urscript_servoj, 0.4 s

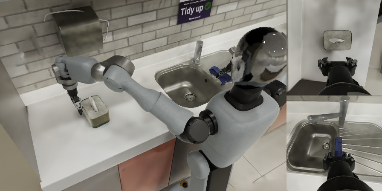R joints -83 -30 22 115 124 -28 15, 446 -404 50, 44 4 -90, 7 -100 -1, 55. L joints 117 54 -21 -53 -66 -18 70, 526 566 120, 0 0 -100, -99 -11 0, 99. Camera -363 627 1056, 62 -33 -71, -46 -89 1
servoj([-1.4473, -0.5214, 0.3777, 2.0137, 2.1699, -0.4958, 0.2619]) # right
rq_move(117) # right
servoj([2.0494, 0.9459, -0.3735, -0.9240, -1.1492, -0.3124, 1.2246]) # left
rq_move(8) # left

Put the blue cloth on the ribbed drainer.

servoj([-1.4792, -0.5605, 0.3077, 1.8839, 2.1114, -0.4565, 0.1089]) # right
rq_move(212) # right
rq_move(7) # left
